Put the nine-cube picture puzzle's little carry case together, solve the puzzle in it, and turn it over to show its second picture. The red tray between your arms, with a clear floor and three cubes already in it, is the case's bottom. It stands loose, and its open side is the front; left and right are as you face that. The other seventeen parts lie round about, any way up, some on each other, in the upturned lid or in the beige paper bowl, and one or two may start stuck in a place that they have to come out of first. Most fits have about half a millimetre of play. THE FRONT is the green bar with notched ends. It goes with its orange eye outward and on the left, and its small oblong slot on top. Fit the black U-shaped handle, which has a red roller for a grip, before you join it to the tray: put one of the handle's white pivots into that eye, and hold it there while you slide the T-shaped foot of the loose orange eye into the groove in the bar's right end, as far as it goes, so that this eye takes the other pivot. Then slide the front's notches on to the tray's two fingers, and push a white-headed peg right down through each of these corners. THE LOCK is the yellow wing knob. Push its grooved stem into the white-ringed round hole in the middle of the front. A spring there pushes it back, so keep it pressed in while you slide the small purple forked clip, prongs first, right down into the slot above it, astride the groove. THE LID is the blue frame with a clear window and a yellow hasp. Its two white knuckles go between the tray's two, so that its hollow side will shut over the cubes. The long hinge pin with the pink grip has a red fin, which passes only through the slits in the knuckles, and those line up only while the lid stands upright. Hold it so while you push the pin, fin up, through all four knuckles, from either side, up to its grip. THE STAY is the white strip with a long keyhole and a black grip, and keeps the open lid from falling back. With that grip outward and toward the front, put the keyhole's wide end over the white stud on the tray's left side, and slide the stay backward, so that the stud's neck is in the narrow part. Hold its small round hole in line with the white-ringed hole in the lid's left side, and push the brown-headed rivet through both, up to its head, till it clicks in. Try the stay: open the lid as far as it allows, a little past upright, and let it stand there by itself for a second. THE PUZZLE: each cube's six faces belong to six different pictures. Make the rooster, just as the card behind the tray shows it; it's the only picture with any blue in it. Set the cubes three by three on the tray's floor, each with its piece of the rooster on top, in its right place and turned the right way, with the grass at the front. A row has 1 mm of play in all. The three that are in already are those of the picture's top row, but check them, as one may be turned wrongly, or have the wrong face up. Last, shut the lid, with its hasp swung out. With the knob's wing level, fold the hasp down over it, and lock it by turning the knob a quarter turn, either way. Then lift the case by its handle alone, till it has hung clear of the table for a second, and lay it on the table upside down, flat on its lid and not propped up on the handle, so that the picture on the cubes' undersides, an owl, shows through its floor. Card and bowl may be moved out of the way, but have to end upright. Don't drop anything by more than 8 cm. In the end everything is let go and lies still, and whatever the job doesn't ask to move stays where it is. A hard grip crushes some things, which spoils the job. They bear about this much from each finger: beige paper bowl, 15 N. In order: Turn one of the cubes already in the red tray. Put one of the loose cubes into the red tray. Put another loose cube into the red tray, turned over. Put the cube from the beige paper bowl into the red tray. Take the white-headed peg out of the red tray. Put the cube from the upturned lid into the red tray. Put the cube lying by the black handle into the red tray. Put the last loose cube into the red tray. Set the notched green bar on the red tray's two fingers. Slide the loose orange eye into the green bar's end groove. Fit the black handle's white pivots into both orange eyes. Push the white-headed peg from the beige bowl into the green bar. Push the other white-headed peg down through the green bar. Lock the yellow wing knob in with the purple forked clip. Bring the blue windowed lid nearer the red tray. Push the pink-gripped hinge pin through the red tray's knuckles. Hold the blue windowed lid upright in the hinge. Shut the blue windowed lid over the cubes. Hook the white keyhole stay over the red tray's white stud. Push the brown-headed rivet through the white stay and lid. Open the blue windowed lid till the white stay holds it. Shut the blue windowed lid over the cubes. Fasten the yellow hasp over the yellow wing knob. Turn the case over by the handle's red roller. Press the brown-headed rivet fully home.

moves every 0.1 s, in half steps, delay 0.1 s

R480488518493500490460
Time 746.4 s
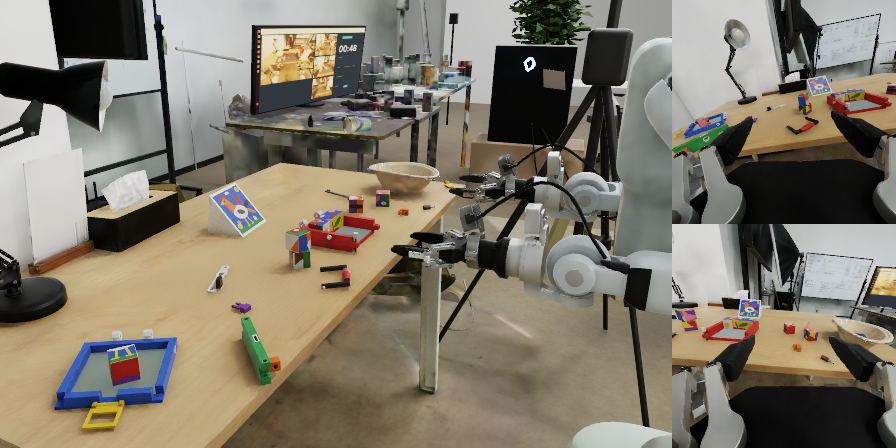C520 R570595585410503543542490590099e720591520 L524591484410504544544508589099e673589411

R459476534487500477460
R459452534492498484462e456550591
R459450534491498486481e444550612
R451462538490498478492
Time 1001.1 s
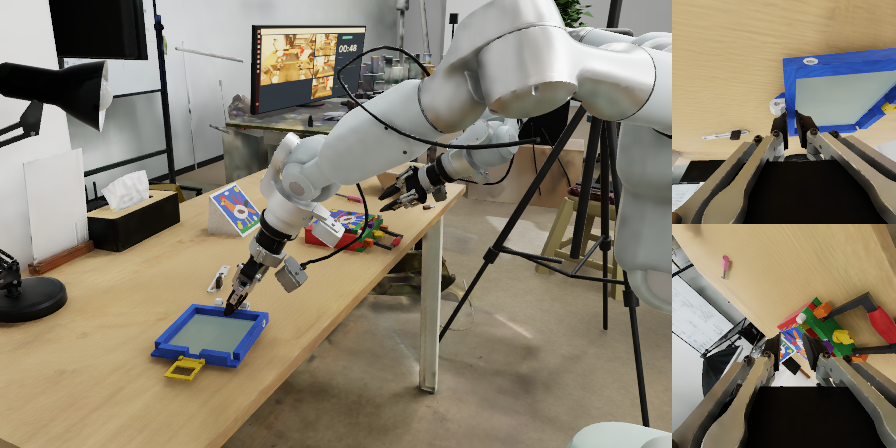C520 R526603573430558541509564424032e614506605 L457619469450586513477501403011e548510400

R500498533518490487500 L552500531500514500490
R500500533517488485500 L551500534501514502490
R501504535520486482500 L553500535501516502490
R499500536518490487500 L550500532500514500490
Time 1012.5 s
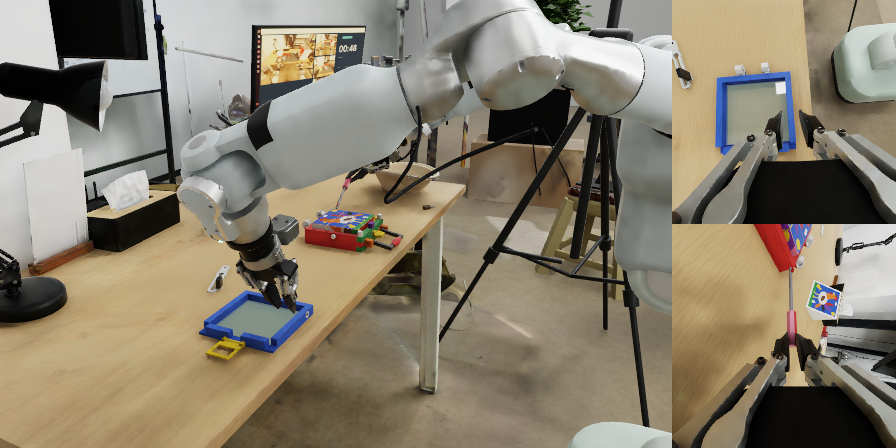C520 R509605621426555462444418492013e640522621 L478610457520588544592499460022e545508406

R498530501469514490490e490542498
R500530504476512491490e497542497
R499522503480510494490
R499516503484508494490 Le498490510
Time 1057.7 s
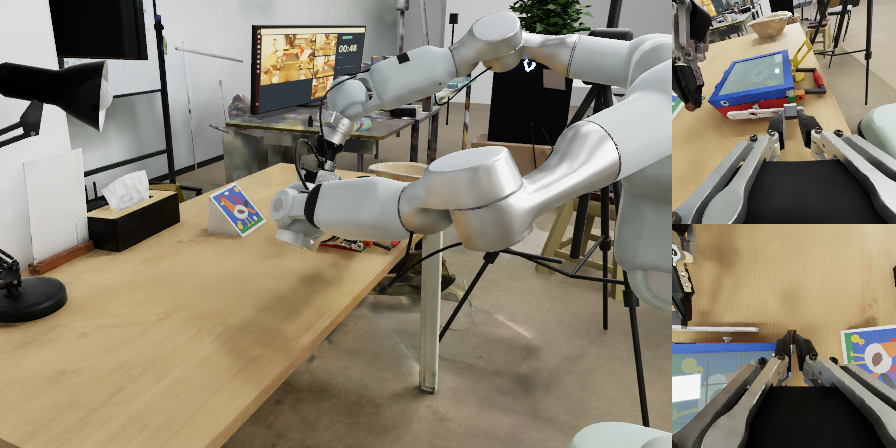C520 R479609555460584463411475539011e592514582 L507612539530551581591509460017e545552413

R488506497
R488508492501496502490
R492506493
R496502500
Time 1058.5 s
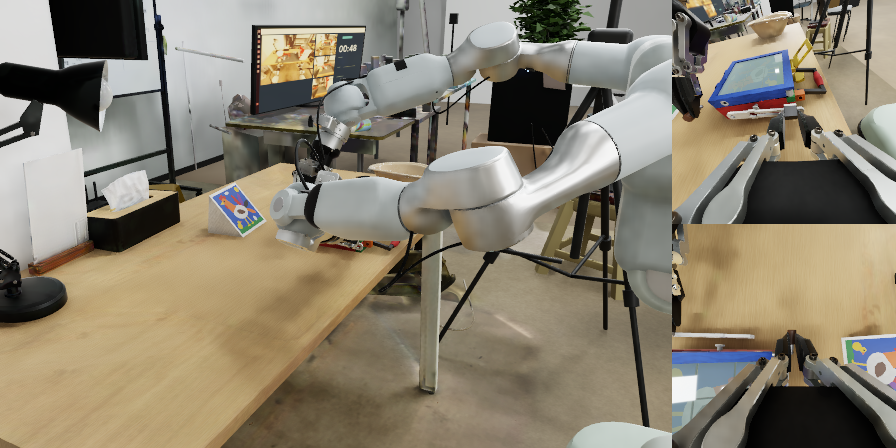C520 R477611554460583462411474537011e591519581 L507612539530551581591509460017e545552413

R500498504
hold
hold
hold
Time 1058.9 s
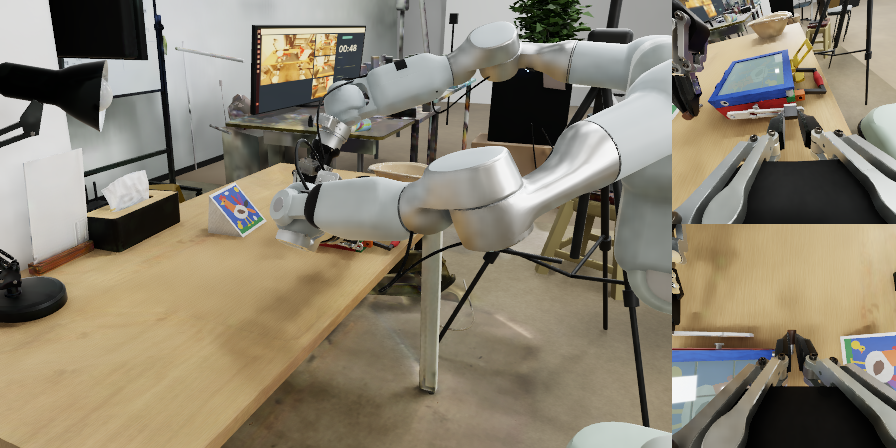C520 R477610554459583463411473537011e591518582 L507612539530551581591509460017e545552412

hold
hold
L504500505
L509500509497500499490
L509500511
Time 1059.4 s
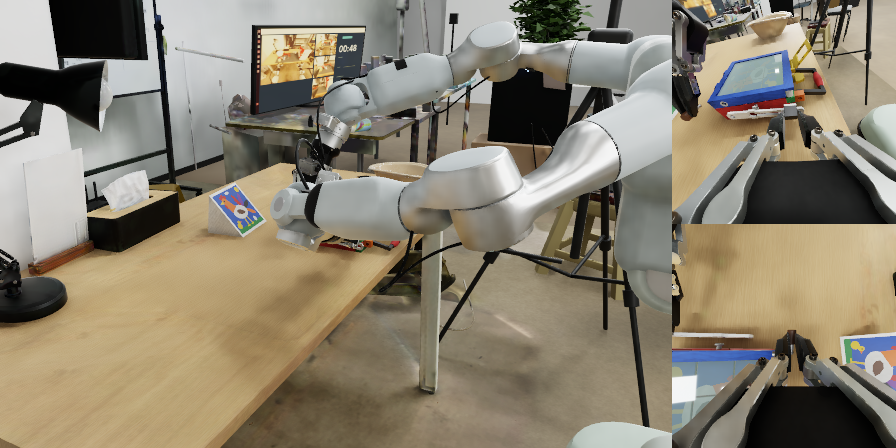C520 R477610554459583463411473537011e591518582 L507612539530552580591508460017e545552413

L507500510
L504502505
L501504502
hold
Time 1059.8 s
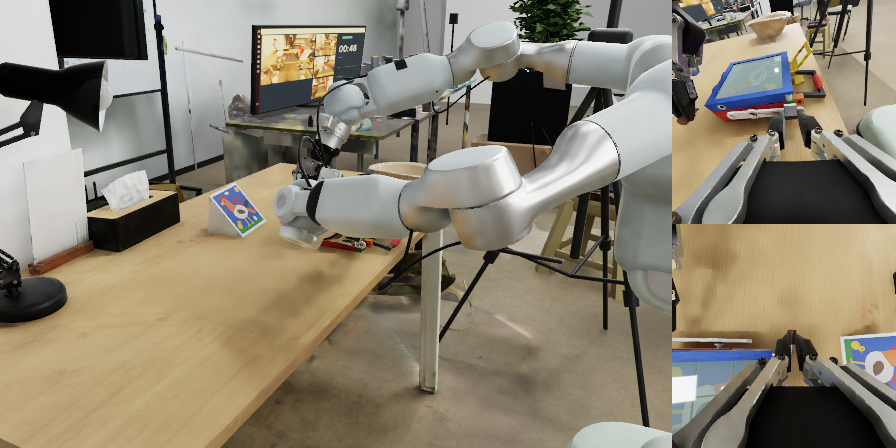C520 R477611554459583463411473537011e591518582 L508612540530552580591508460017e545552413

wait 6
L501500502
L503500503
L503500503
L504500505
L504502505
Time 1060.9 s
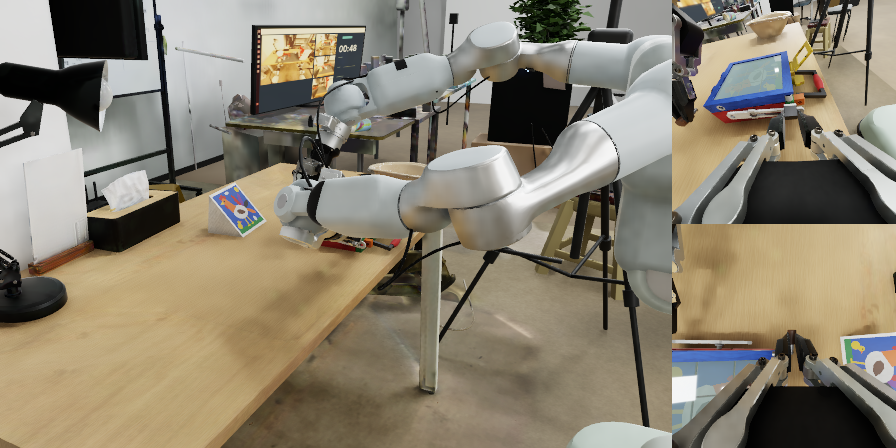C520 R477611554459583463411473537011e591519582 L508612541530552580591509460017e545552413

L504502505
L505502506
L506500508
L508500507
L508500507
L504502505
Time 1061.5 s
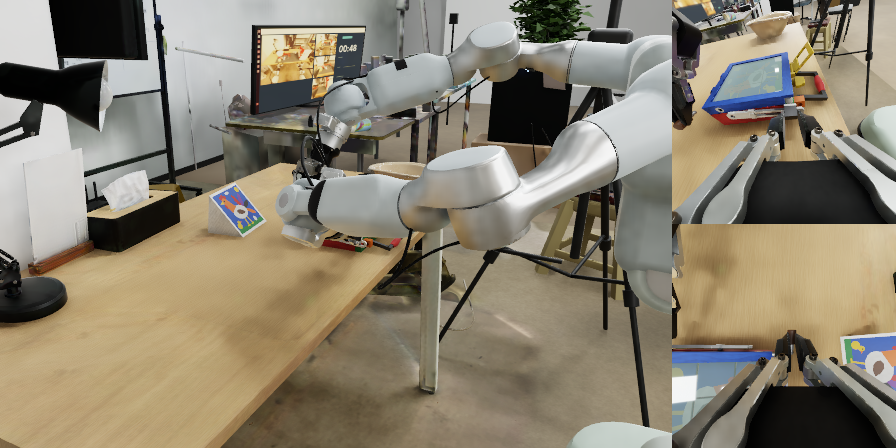C520 R477611554459583463411473537011e591519582 L509612542530552580591509460017e545552414

L503502503
hold
hold
L503500501497500499490
L503500503
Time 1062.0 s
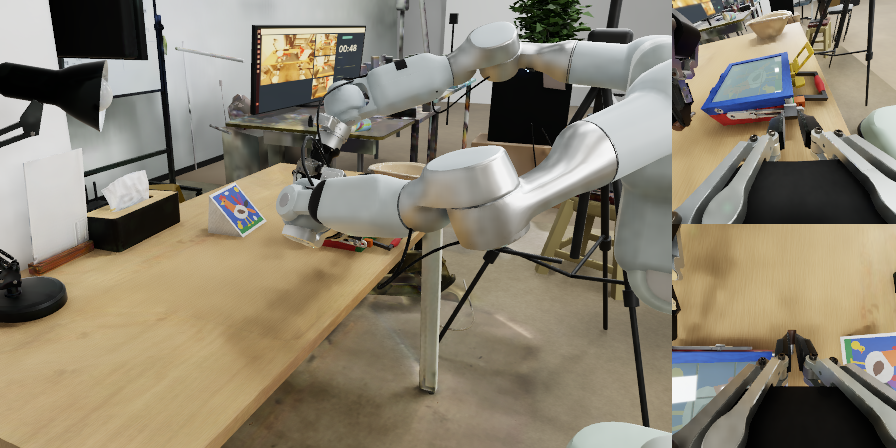C520 R477611554459583463411473537011e591519582 L509613542530552580591508460017e545552414

L503500503
L502500504
L497500503501502502490
Re503512507 L495500504
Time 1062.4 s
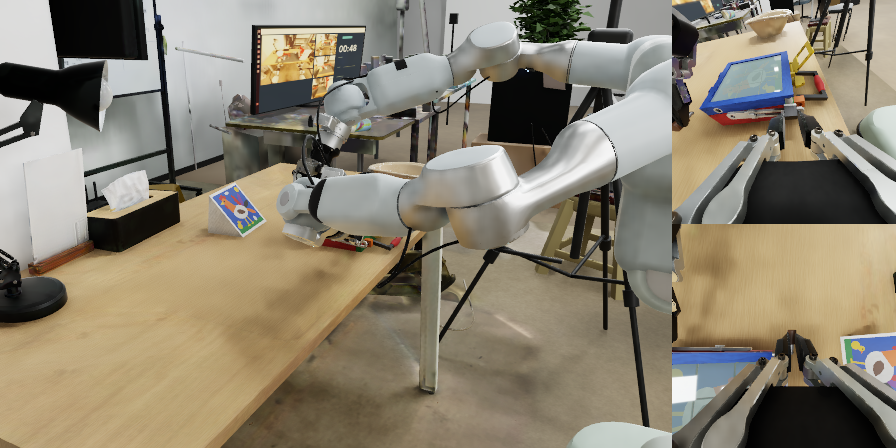C520 R477611554459583463411473537011e592519582 L509613543530552579591508460017e544552414

Re504514509 L491500504502500504490
R498498496 L491498504503500505490
R504502494504502498490 L489500505504500509490
R509504491509502496490 L487500506505498511490
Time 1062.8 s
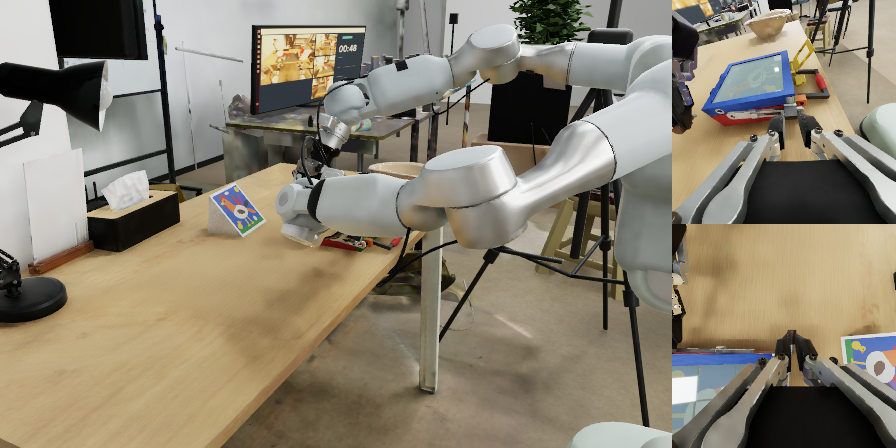C520 R477611554459584464411474538011e592519583 L508613544529552580590513459017e544553415

R515502484511502495490 L488502503505498511490
R513500485512502497490 L489502501504498509490
R514500483512502497490 L487502501504498509490
R513500485513502494490 L486502502505500511490
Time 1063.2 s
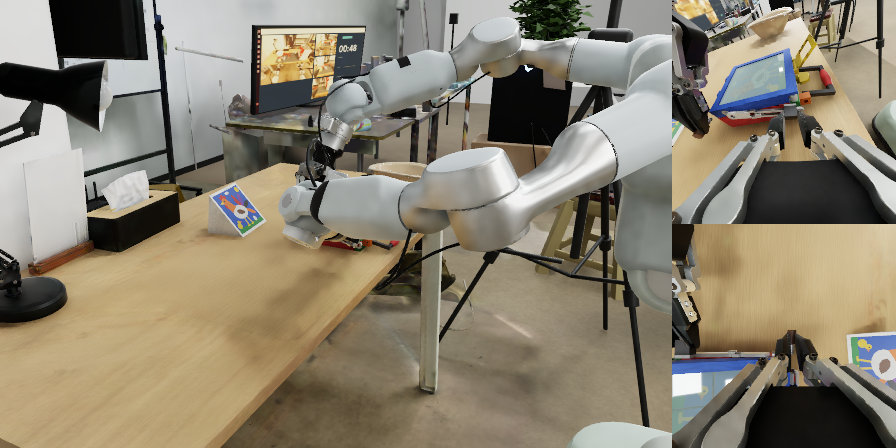C520 R480612552461588471412474539011e592516582 L506613545525551582589521460017e545553414

R512500483513502494490e501502502 L489500501503500505490
R511498480512502497490e502506504 L493498499
R506496480 L495498498
R504496489504500500490 L495498498
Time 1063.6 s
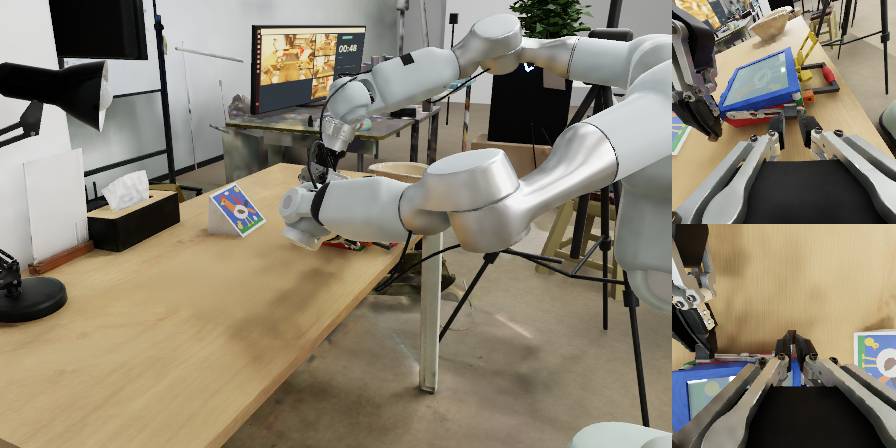C520 R483613549465591478411475538011e592514582 L506613545524551583588524460017e545553414

R504496494508502498490 L495498498
R505496491508500498490 L495498498
R503496488508500498490 L495500498
R505496491508502498490
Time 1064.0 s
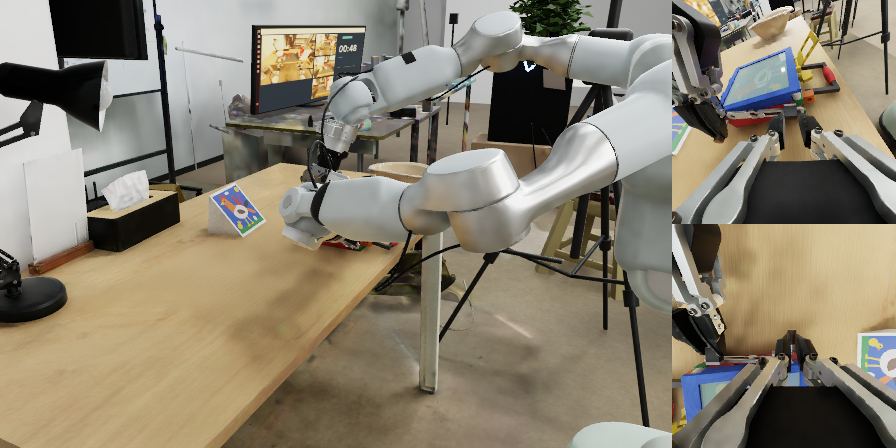C520 R485613548466592483411475539011e591513580 L506613545524551583589523460017e545553414

R503496488508500498490
R500496491
R497496495e500510504
R496496500e503512507
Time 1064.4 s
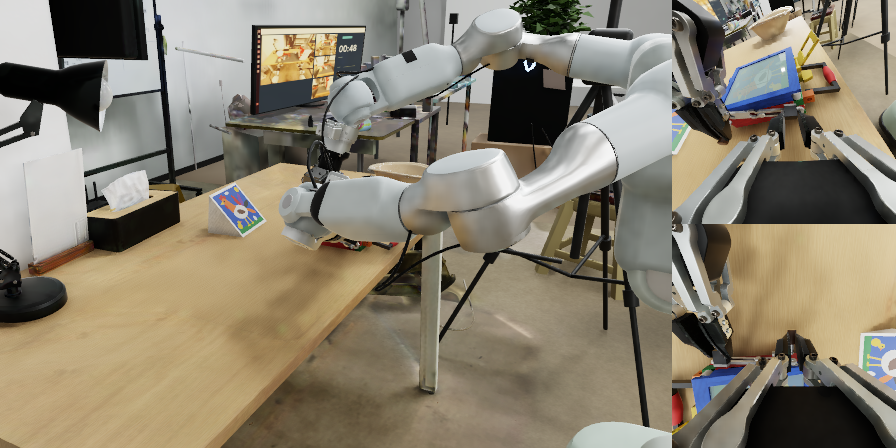C520 R485613547467593487411474538011e591512579 L505613545524551583589523460017e545553414

R498496496
R496494500
R495494503
R496496500
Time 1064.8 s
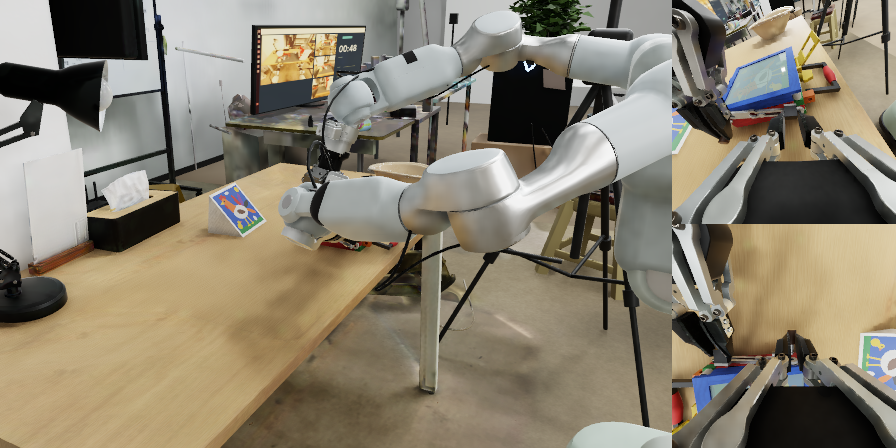C520 R485613546467593486411474538011e591513580 L505613545524551583589523460017e545553414

hold
hold
hold
hold
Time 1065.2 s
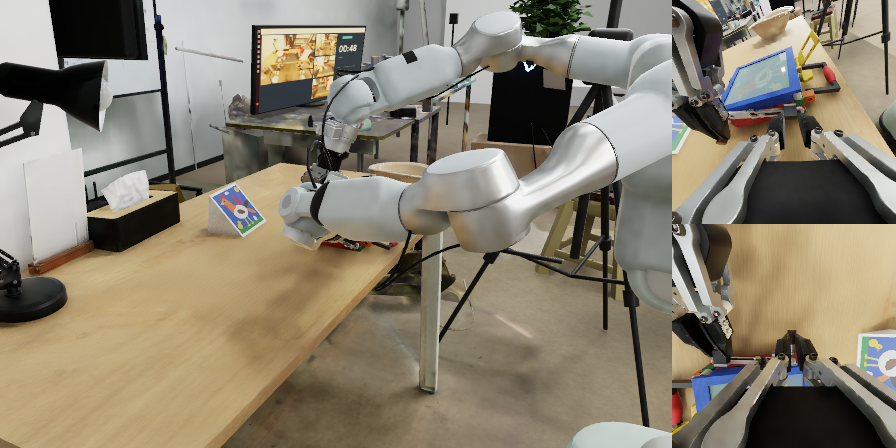C520 R485612546467593486411474538011e591514580 L505613545524551583589523460017e545553414

R500500504498502501490 L498498501
R501500506 L496498502
R502500508 L495498503501500502490
R499500503498502501490 L494498505
L495498504
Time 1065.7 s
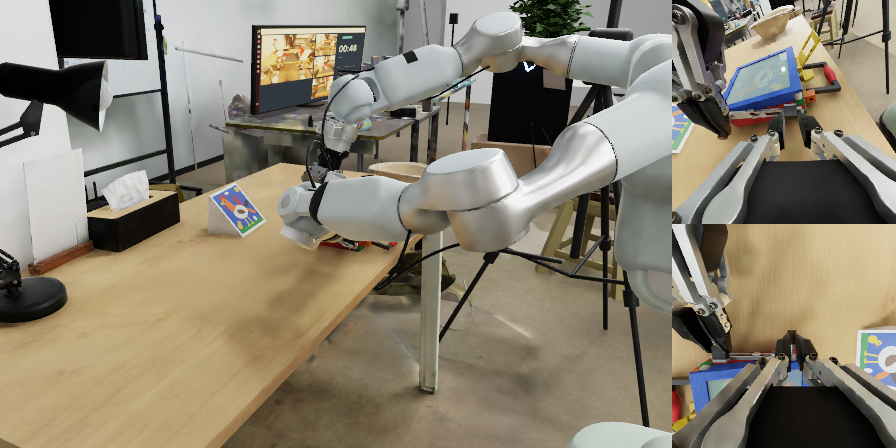C520 R485612548466593486412474539011e592514581 L504613545523551583589524460017e545553415

hold
hold
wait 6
R500500500500498500490 L501498502
R498500501 L499498503
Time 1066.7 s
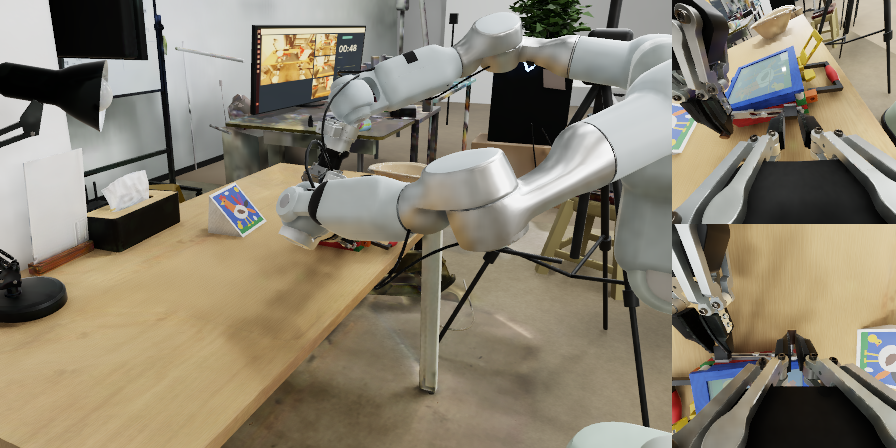C520 R485612548466593485412474539011e592514581 L504613545523551583589524460017e545553415

hold
hold
R501502502
R503502505
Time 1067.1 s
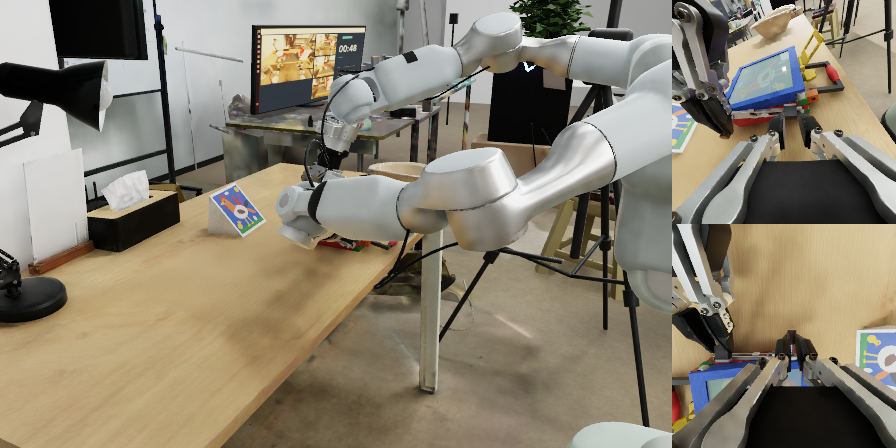C520 R485612548466593485412474539011e592514581 L504613545523551583589524460017e544553415

R503500505
R503500507
R504500509
R502498510
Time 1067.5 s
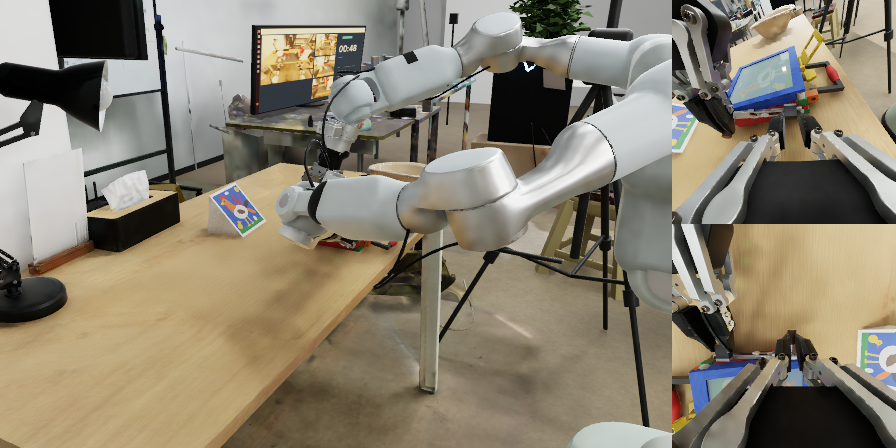C520 R485612548466593485412474539011e592514582 L504613545523551583589524460017e544553415

R501498511
R501498513
R502498514
R503498516
R501500517
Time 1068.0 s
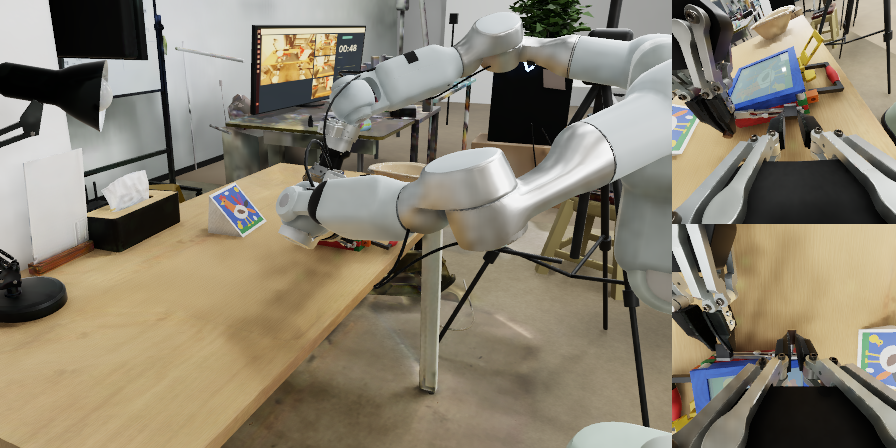C520 R486612549466593484411474538011e592514582 L504613546523551583588524460017e544553415

R500500515
R500500515
R500500515
R500500515
R500500515
R500500515
R500500513
R500500513
R500500513
R500500513
R500500513
R500500513
R500500513
R500500513
R500500513
R499500512
R496500506
R495500503
R491498500
R491498495
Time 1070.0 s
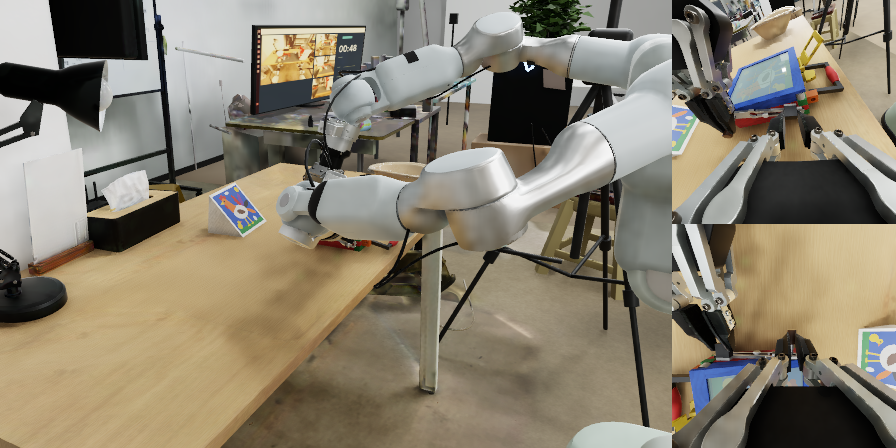C520 R485612550466593485412474539011e592514582 L504613546523551583588524460017e544553415

R494498492
R496498486
R498498486
R498498486
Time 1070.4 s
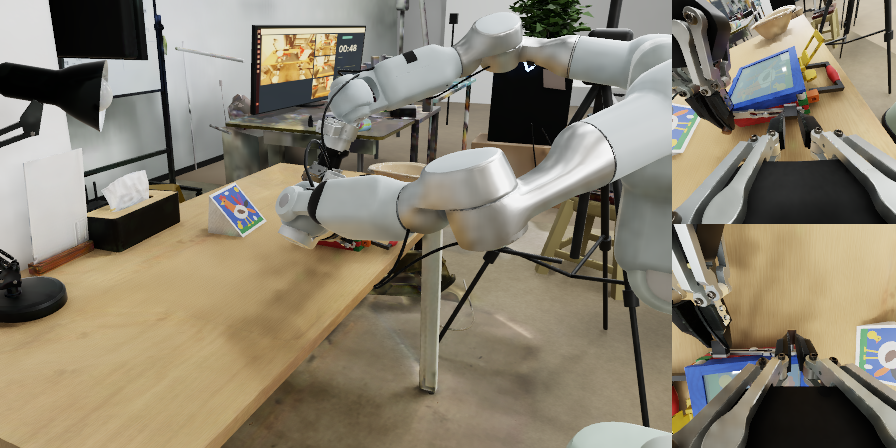C520 R485612550466593486412474540011e592514582 L503613545523551583589524461017e544553415

R498498486
R497498488
R499498489
R500498496
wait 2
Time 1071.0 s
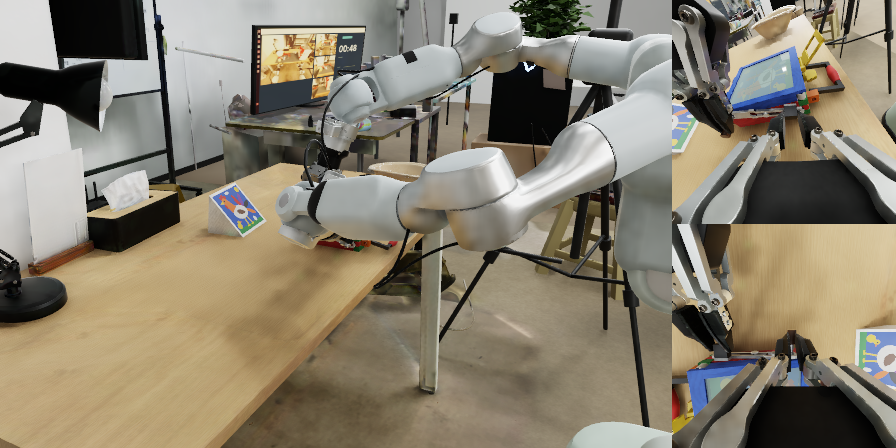C520 R484612549466593485412474539011e592514581 L503613545523551583589524461017e544553415

hold
R501500502 L503500501498500496490
R502502504 L503498501
R502502504
R503502505
R503502507
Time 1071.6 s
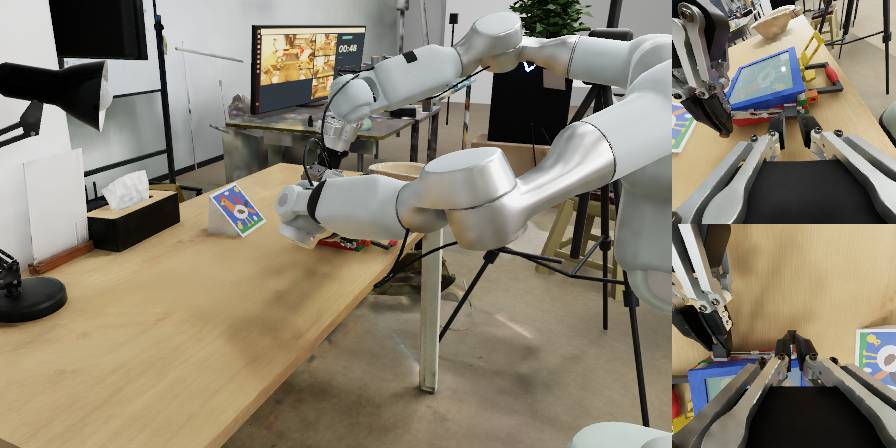C520 R485612549466593485412474539011e592514581 L504613545524551583589523460017e544553415

R503502507
R502502508
R502500510
R502500508
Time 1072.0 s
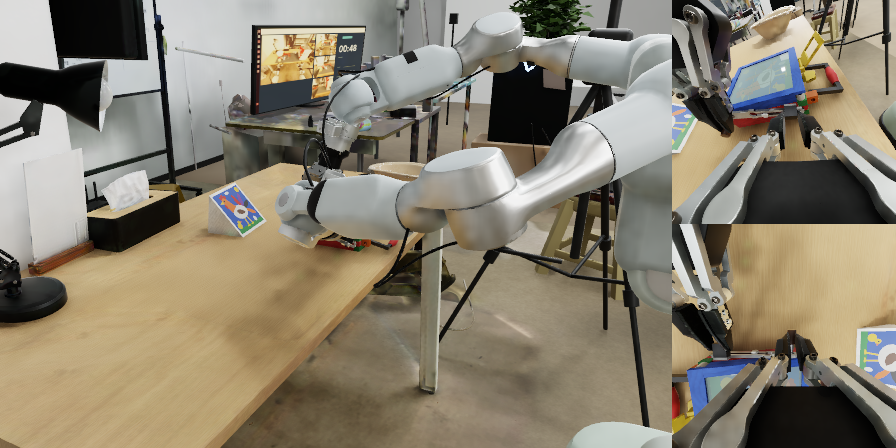C520 R485612549466593485412474539011e592514582 L504613545524551583589523460017e544553416

R502500508
R501500506
R501500506
R501500506
R501500506
R501500506
R501500506
R500500504
R500502504
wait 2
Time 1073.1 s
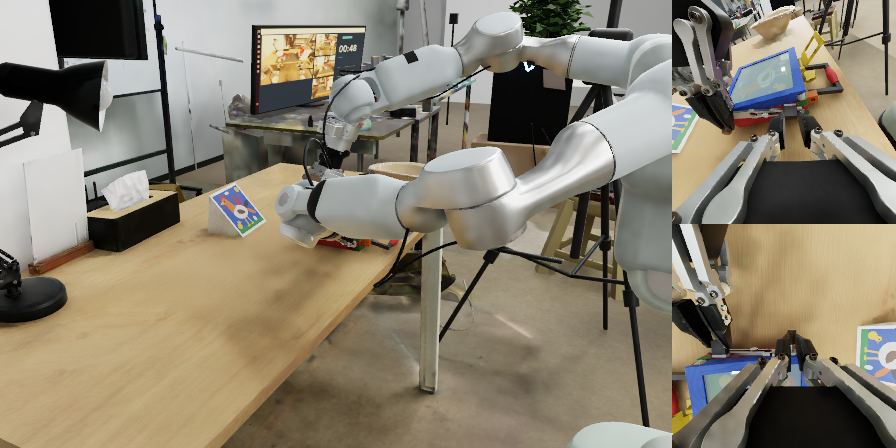C520 R485612550466593485412474539011e593514583 L504613546524551583589523460017e544553416

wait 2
R501500502
R503500503 L499500498
R505500506
R504500509 L498500496
R506500513
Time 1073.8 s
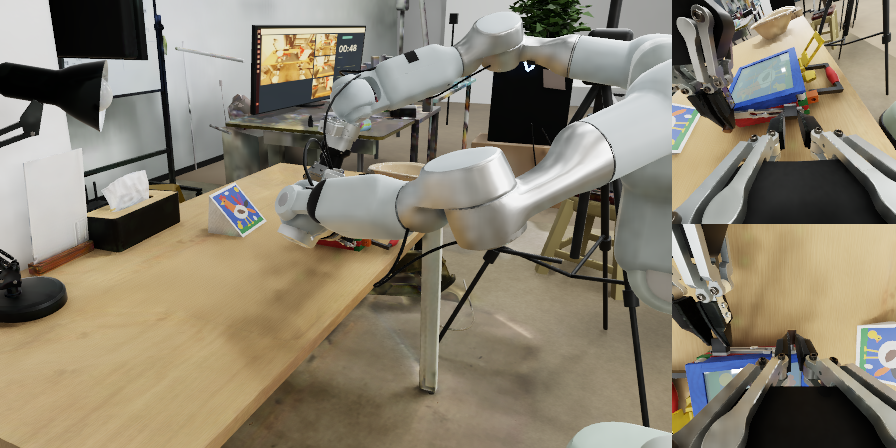C520 R486612551466593485412474539011e593513583 L504613545524551583589523460017e544553416

R507502515
R504502514 L497502497
R504502514 L497502497
R504502514 L497502497
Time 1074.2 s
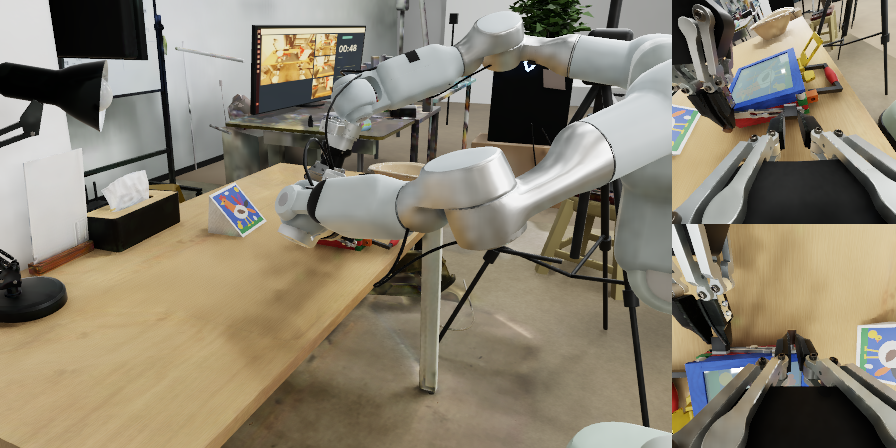C520 R486612551466593484411474538011e593513584 L504613546524551583589523460017e544553416

R503502512 L497502497
R501502513 L495502498
R501502513 L497502497
R501502513 L497502497
R503502512 L497502497
R503502512 L497502497
R503502512 L497502497
R503502512 L497502497
R503502512 L497502497
R503502512 L497502497
R504502514 L497502497
R506502517 L496502495
R507502521 L496502495
R507504521 L495502494
R504502514 L497502497
R503502512
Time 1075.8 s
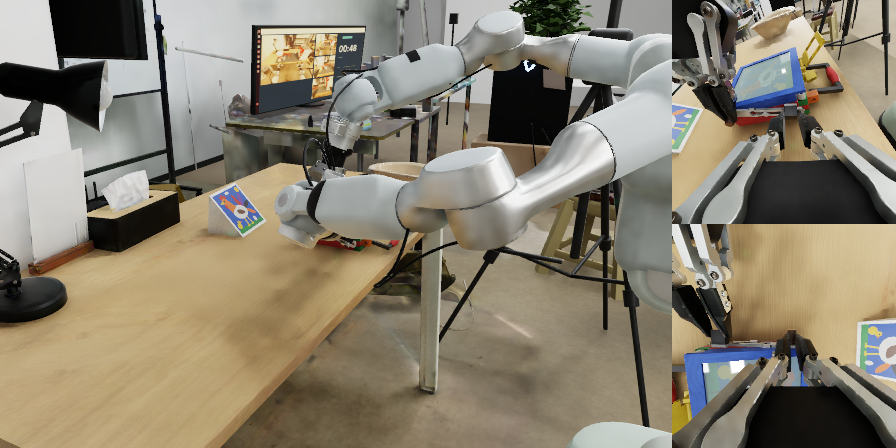C520 R487612553466593484412474539011e594513585 L504613545524551583589523460017e544553415

R503502512
R503502512
R503502512
R503502512
R503502512
R503502512
R503502512
R503502512
R503502512
R503502512
R503502512
R503502505 L500500500
R501500502500500500490
R501500502500498500514 L500500500500500500514
R501500502500500500511 L500500500500500500512
R501500502499500498508 L502500504500500500510
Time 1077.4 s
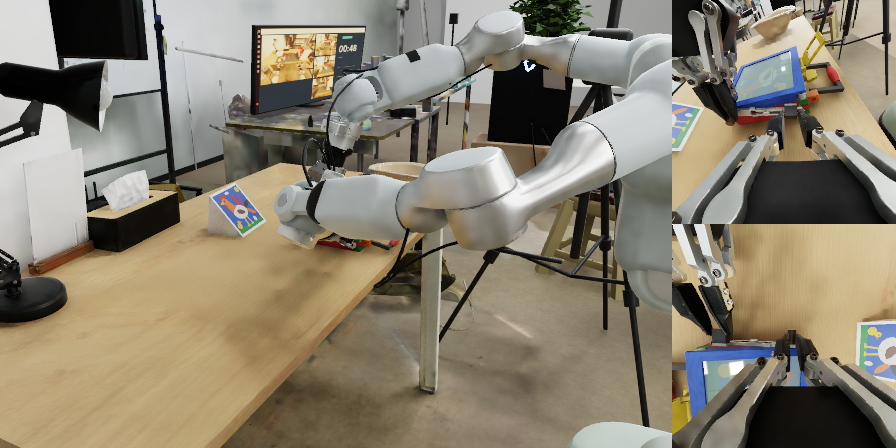C520 R487612553466593484411474538019e594513585 L502613544523551583589523461026e544553415

L512500508
L513498509
R501504497 L512500508
R500502496 L509500505
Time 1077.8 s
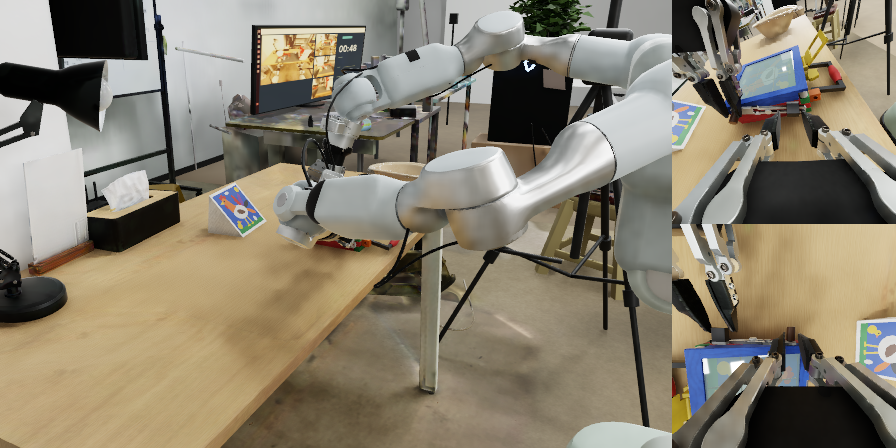C520 R487612553466593484411474539020e594513585 L503612545523551583589523461029e545553414

R506482493 L498488481
R511460491 L490476459
R509444491 L474458439493492508500
R509442491 L473446437486486513500
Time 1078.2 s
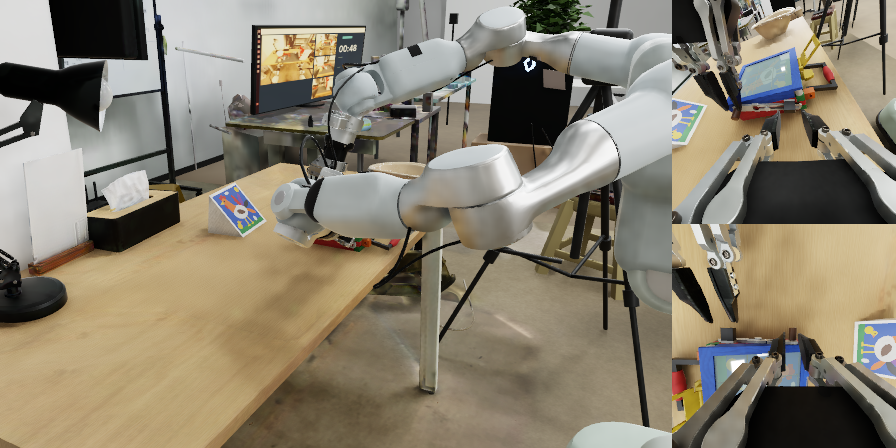C520 R488606552466593484411474538020e595510586 L500609537521554582590523462029e546549409

R506466493 L482440447485486516500
R502486495 L487444453485488516500
L492456464488492512500
L488458464488490512500
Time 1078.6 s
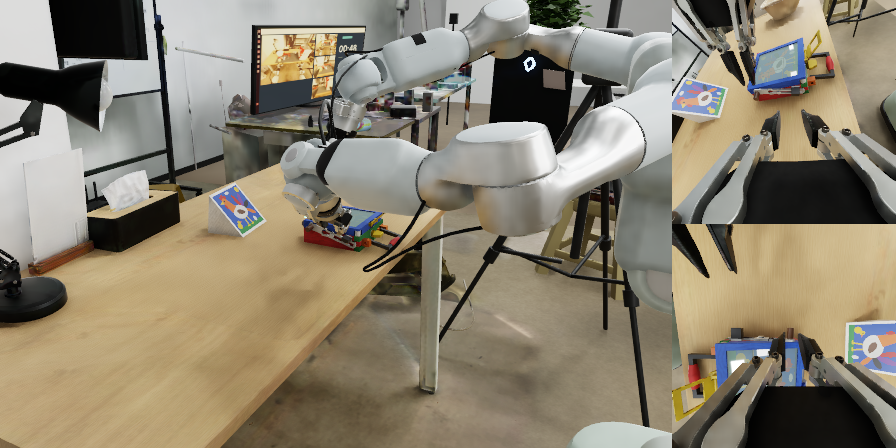C520 R489602551466593484411474538020e596507586 L496599526507564576591528468029e549542398

L486460460487488510500e518482467
L487458462490490511500e517486470
L496474482494496507500
L498482486494496505500
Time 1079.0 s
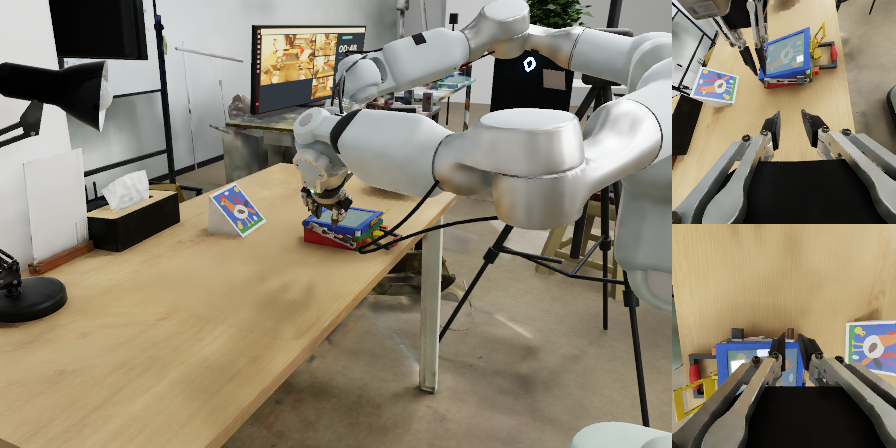C520 R489602551466593484411474538020e596507586 L493593520497570571591532473029e552538393

L493482481494494505500
L493478479494494505500
L494482483495496504500
L497484488497498503500
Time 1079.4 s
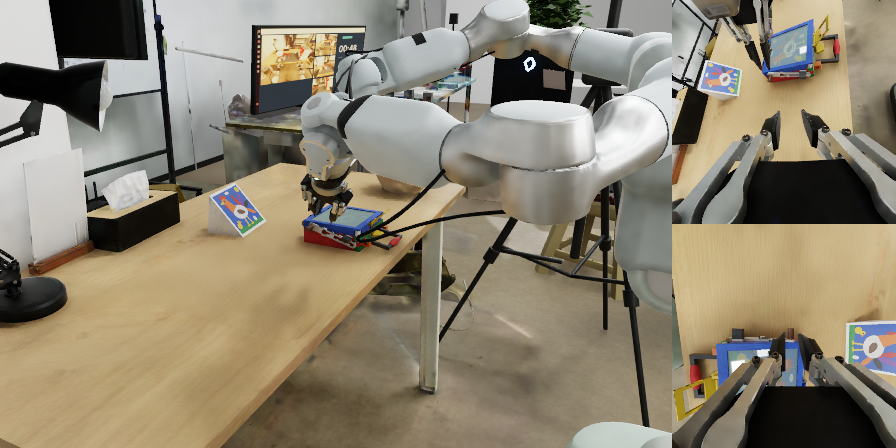C520 R489602551466593484411474538020e596507586 L492590516492573568591534475029e553536391

L495488489497496503500
L496488491497496503500
L496488491497498503500
L495488489497498503500
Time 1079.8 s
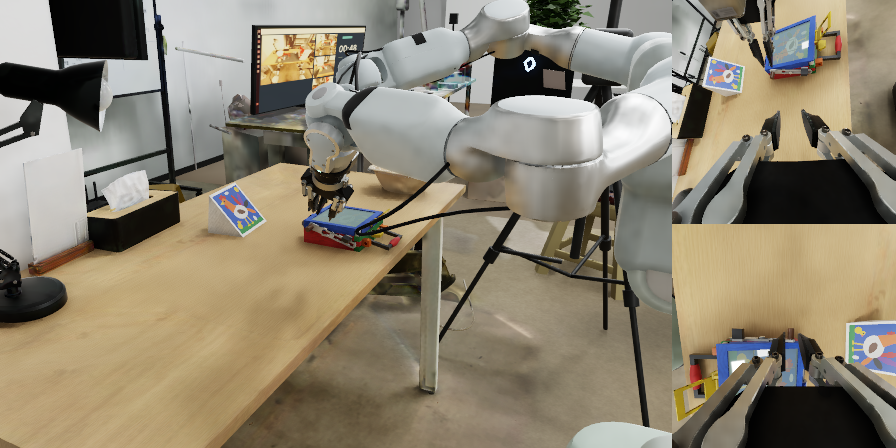C520 R489602551466593484411474538020e596506586 L491588514489574566590535476029e554535389

Re499490494 L498492492
Re499490494 L500494496
L500498500
hold
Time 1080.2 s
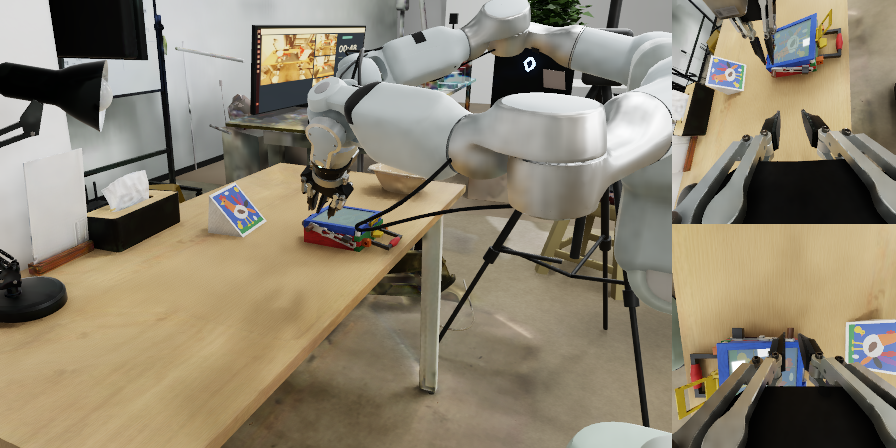C520 R489601552466593484411474538020e596505586 L490587513488575565590536476029e554534389

hold
hold
hold
hold
